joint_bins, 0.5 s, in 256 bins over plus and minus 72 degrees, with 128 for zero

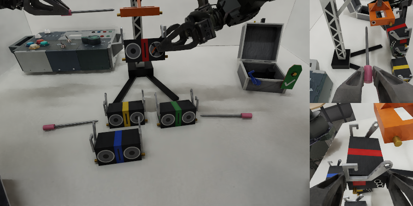R joints 14 26 28 -102 -73 55, 298 -6 162, -24 91 -33, 95 15 -28, 54. L joints 18 10 29 115 -80 -48, 363 218 227, 17 -89 -43, -99 -16 -6, 11. Camera -108 0 315, 79 2 -61, 1 -100 -2

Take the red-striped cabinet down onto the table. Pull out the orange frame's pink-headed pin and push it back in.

117 120 167 132 131 84 48 128 128 128 128 128 128 14
